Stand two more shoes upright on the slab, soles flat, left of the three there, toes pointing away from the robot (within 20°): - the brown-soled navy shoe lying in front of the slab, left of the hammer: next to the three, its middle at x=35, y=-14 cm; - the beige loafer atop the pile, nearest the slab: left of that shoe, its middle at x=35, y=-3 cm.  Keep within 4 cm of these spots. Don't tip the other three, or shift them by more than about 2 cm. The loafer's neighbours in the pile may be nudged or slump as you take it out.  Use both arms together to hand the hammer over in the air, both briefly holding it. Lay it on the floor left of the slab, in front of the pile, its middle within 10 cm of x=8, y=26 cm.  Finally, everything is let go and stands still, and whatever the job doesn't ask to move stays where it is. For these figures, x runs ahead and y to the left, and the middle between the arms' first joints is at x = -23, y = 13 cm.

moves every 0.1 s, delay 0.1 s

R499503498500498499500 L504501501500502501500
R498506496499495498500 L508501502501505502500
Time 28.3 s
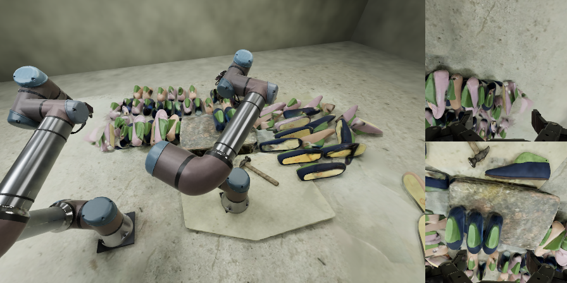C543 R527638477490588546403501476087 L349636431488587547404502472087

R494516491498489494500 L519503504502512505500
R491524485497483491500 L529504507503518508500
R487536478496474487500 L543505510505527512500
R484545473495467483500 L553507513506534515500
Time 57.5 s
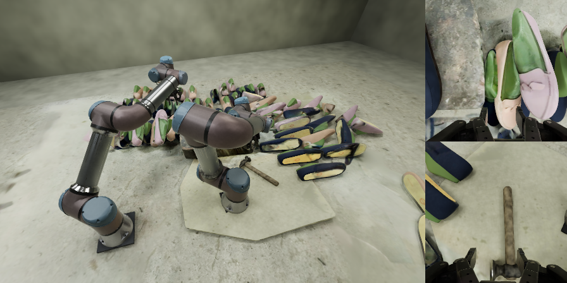C543 R567708451531591471431500427063 L433687543500600501400500502046

L493502504
L496502503
L498502502
L499502502
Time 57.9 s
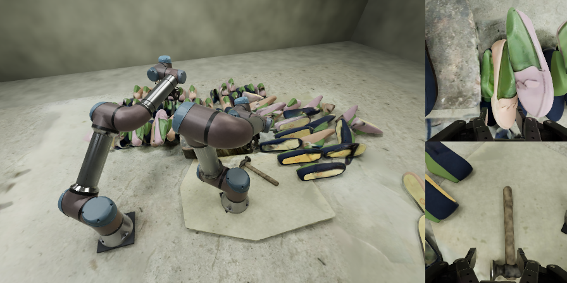C543 R567708451531591471431500427063 L431687543499600500400500503046

L499502501
L499502501
L499502501
L499502501
L499502501
L499502501
hold
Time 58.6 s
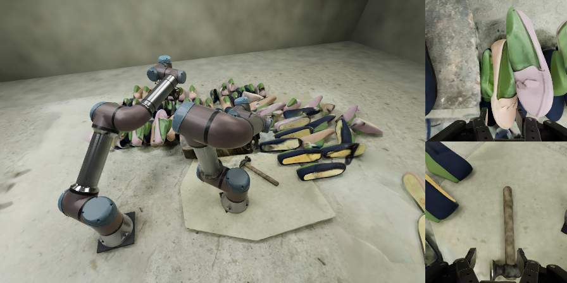C543 R567708451531591471431500427063 L431688544499600499400499503046

hold
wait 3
R498505499 L500505501501499500500
R496511497 L499511501
R490526492 L497527503500497500500
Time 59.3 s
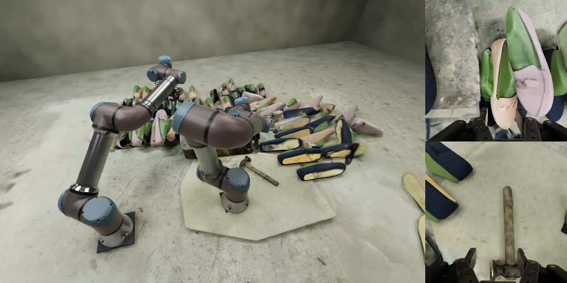C543 R567708451531591471431500427063 L431689544499600500400499503046

R485539487500499499500 L496540504500495499500
R481552482 L495552504500495499500
R479560479500499498500 L495563503500495499500
R486561478 L494566502500497500500
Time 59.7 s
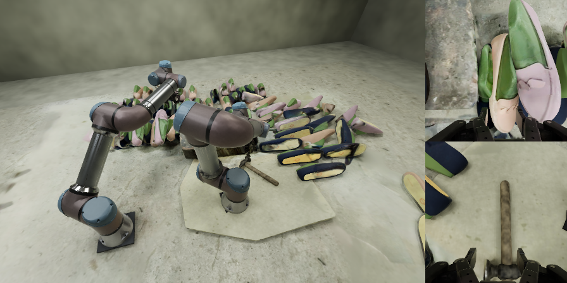C543 R564718447531590471432500427063 L430699545500600500400500499046

R493559479 L493567500
R500551482 L488555498
R505543484 L482543496
R507534488 L477529493
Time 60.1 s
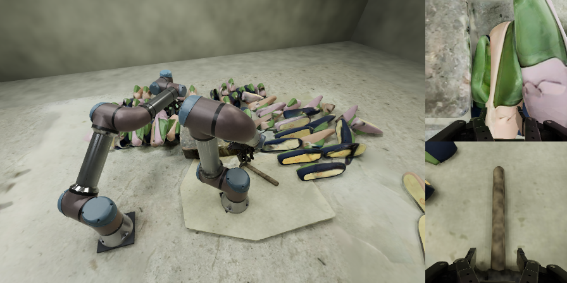C543 R562732443533590471432501427063 L428713546500600500400500498046

R507526490 L473519490
R505518493 L478510483
R504511496 L483503478
R502506497 L490502474
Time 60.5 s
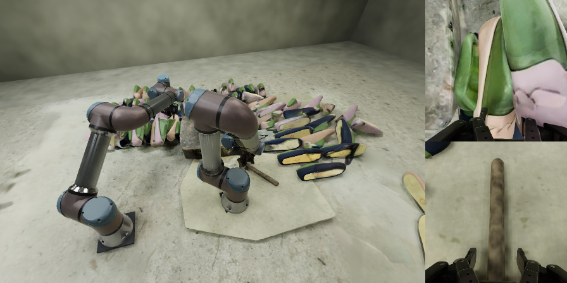C543 R564738441533590471432501427063 L422718543500600500400500498046

R501503499 L494503470
L497503472
L499502474
L500502481
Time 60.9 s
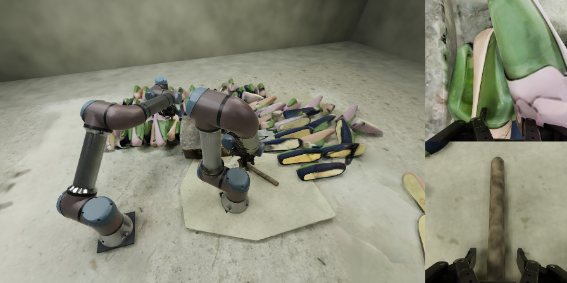C543 R564738441533590471432501427063 L421719537500600500400500498046

L500501487
L500501492
L500500495
L500500496
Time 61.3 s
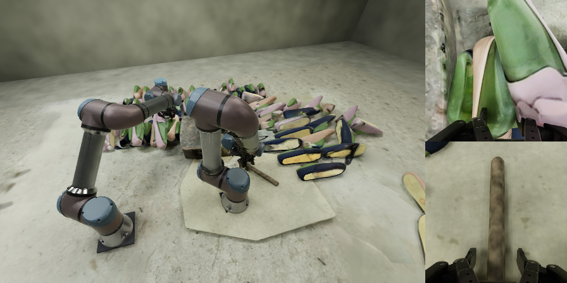C543 R564738441533590471432501427063 L421719534500600500400500498046

L500499497
L500499498
L500499498
L500499498
L500499498
L500499498
L500499498
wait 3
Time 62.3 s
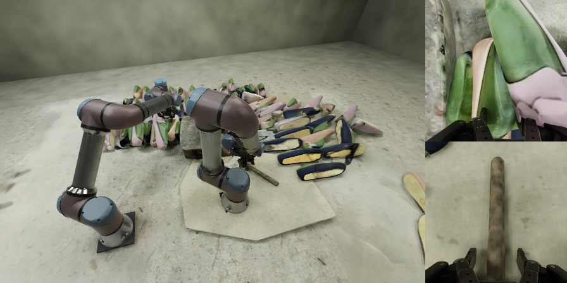C543 R564738440533590471432501427063 L421719533500600500400500498046

hold
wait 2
R500500500500500500460 L501500501500500500460
R500500500500500500460 L501500501500500500460
R500500500500500500460 L500500501500500500460
